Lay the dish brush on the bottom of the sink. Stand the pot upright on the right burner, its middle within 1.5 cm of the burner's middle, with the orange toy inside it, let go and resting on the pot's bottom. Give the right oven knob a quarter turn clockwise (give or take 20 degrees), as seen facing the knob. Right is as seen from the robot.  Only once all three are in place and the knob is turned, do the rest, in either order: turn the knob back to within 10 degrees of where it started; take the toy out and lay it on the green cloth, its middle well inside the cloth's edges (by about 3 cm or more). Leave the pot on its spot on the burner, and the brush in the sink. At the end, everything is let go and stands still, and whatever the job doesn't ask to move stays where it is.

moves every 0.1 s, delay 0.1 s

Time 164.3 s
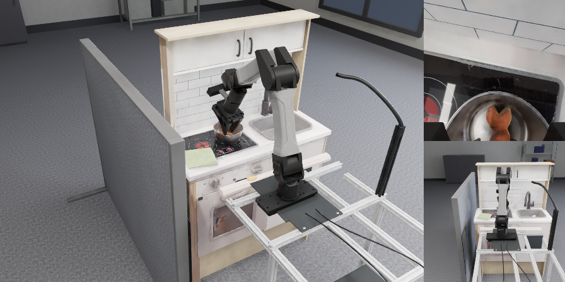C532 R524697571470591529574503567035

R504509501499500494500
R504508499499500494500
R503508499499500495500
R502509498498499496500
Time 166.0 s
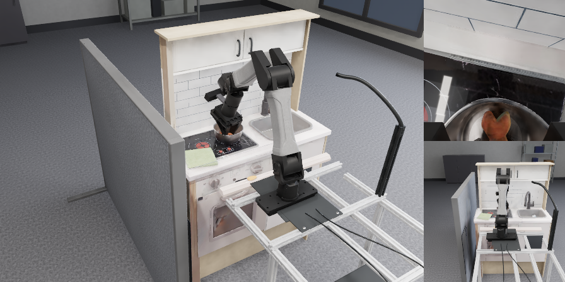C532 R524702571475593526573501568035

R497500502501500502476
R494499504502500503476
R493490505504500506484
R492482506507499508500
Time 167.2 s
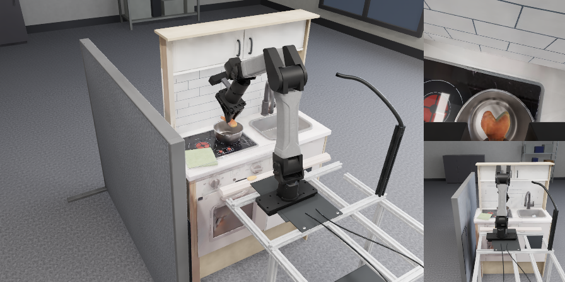C532 R525684571467586538573498568016

R503490492499500503500
R502490493500500503500
R502490494500500503500
R502490495501500504500
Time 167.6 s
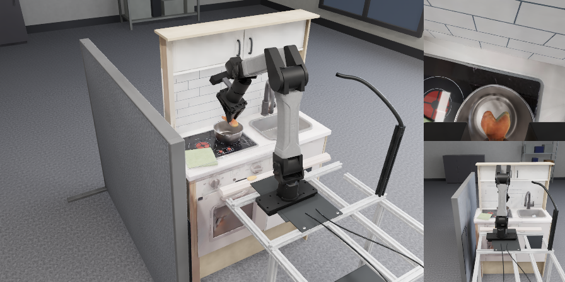C532 R526684570467587537573499568016

R501491496501500503500
R501495497
R500500497
R500504497
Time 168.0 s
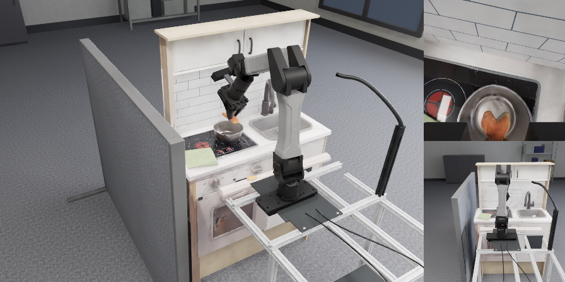C532 R526680569465585538573500568016

R501504498
hold
hold
hold
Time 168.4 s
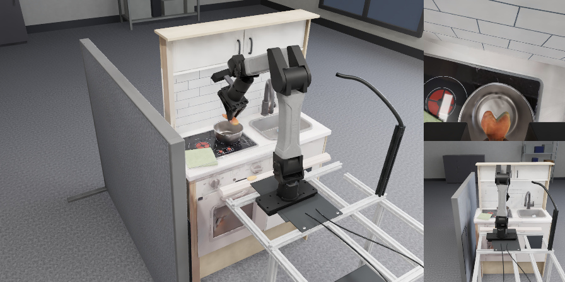C532 R526681568464586537573500568016

R498502490499502499500
R496503480498504497500
R491503468497504496500
R486501462498504496500
R486500464499504496500
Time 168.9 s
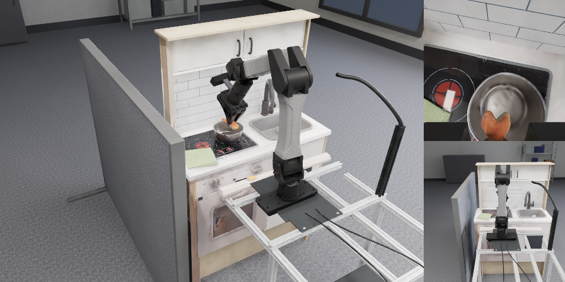C532 R525683561466587534573502568016

R486502465498505496500
R485503467498506496500
R484504469499505496500
R479507472498505495500
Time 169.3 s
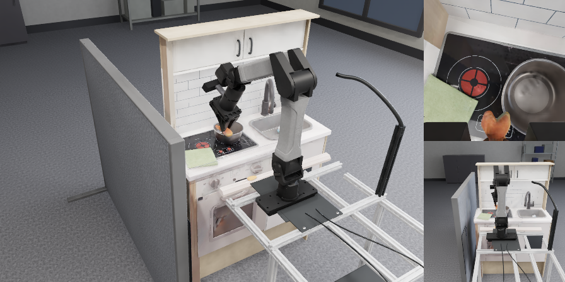C532 R519684549468589532573502568016

R474509476498505495500
R473509481499505496500
R469514486498504495500
R466518491498504495500
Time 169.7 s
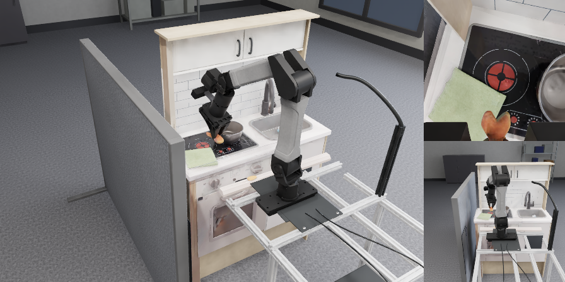C532 R510685540470591529573502569016

R466516496499504496500
R466514500502504499500
R468511505504503501500
R472510509505503502500
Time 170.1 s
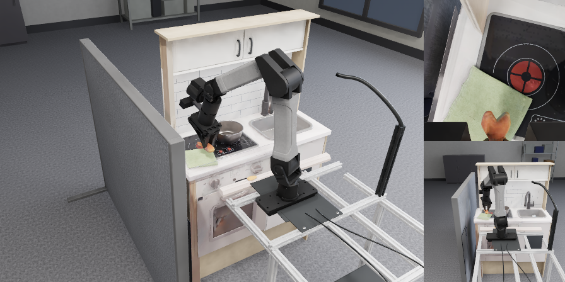C532 R503692534475594524573502569016

R477511512505502502500
R481511514506502503500
R483511514506502503500
R486512511505502502500
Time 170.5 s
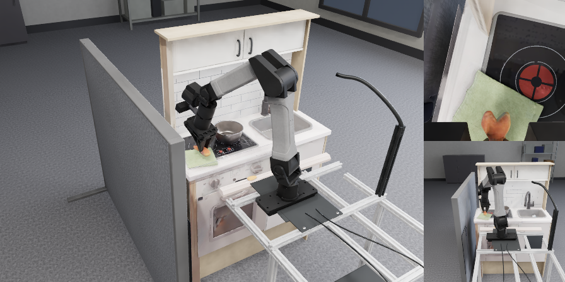C532 R499695534475593525573502568016

R490514508504502501500
R493516505503501499500
R495515504
R495512504
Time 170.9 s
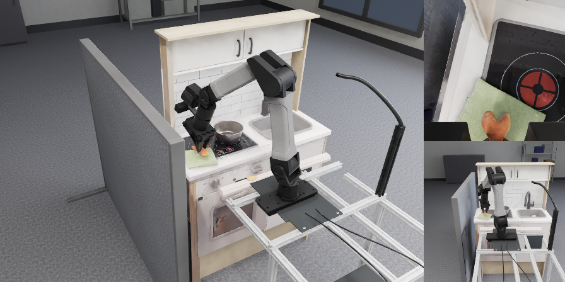C532 R498697536473593527573502568016

R497510501501500498519
R498510499500500498519
R498510498500500498515
R498510498
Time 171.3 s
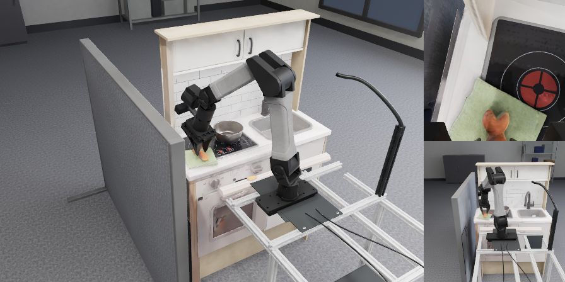C532 R498697536474593526573502568034

R498509499
R497509499
R497508499
R497508500
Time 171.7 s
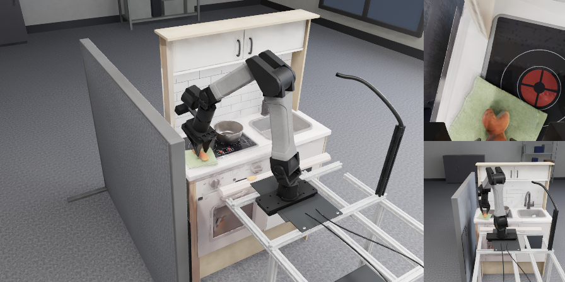C532 R499698535474593526573501568034

R497505502
R498502503
R498499503
R499499503
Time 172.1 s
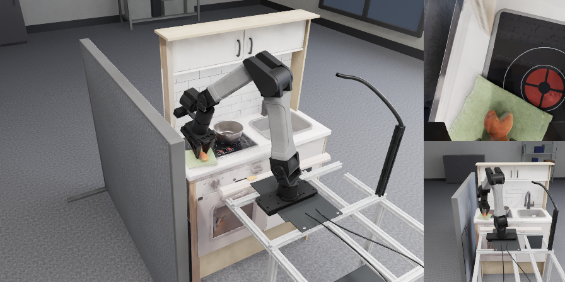C532 R498700535476594525573501568034

hold
hold
hold
hold
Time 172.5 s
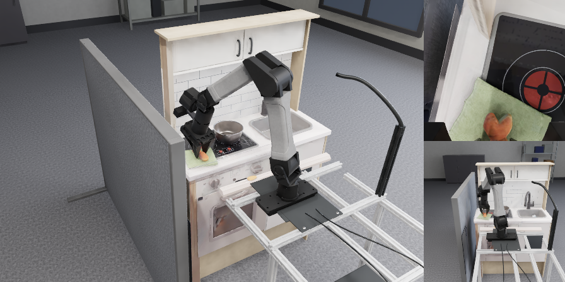C532 R498700535475593527573500568034

R503493497499500499500
R506486494498500498500
R509473491497499497500
R512460489497498498500
R512444489499498500517
R513434489500498502517
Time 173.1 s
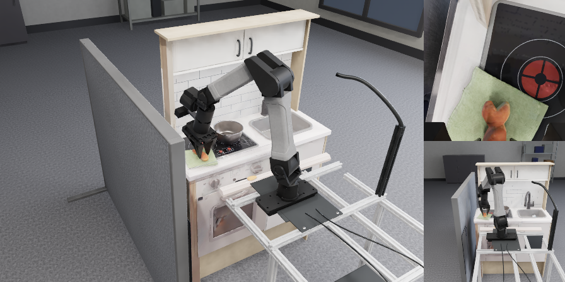C532 R501697533479595523573499568036

R516433489500498502528
R519438487499498501516
R519449489499499500520
R517456492500499500508
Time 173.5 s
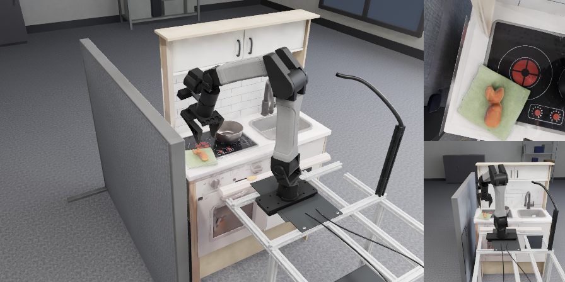C532 R503679531476593526573500568067

R513469494500499500507
R511478496
R509484498
R507485499
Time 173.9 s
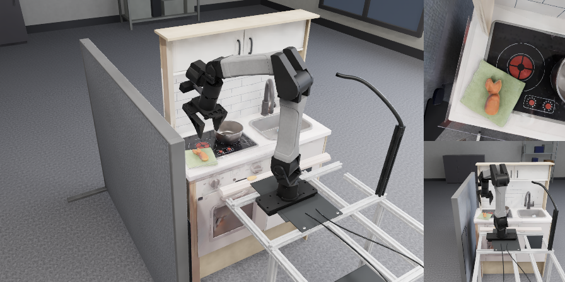C532 R505674530476594526573500568071

R506485500
R505485501
R504485501
R501489500
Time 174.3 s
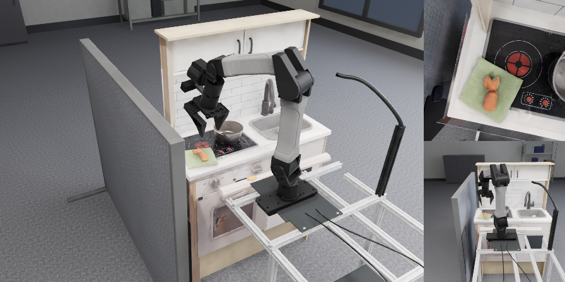C532 R506672530477594526573500568071

R500495499
R500501498
R500502498
R499502499
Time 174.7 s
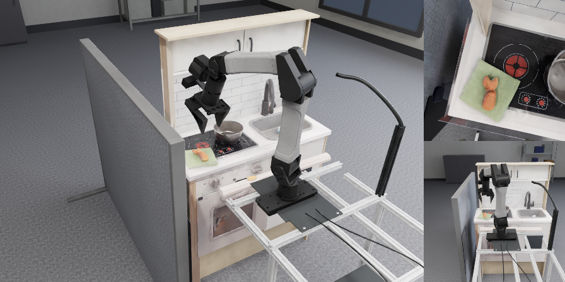C532 R507669530475593527573499568071

R499502500
R499502500
R499502500
R499502500
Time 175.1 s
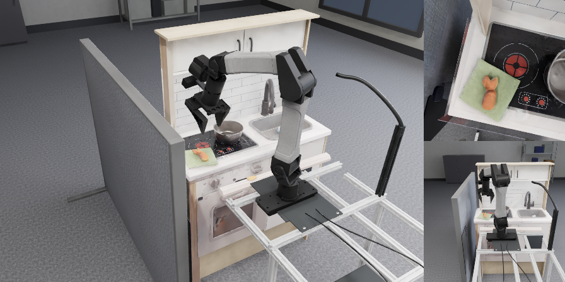C532 R507669530476593527573499568071

R499502500
R499502500
R499502500
R499502500
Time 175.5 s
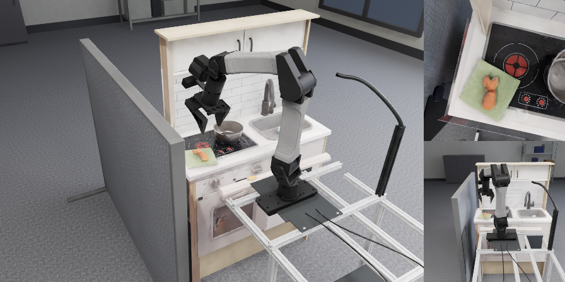C532 R507669530476593527573499568071

hold
hold
hold
hold
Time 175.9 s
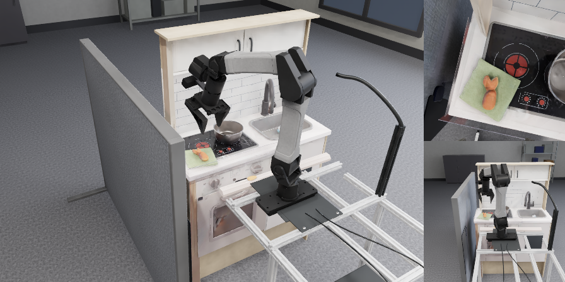C532 R507669530475593527573500569071

done
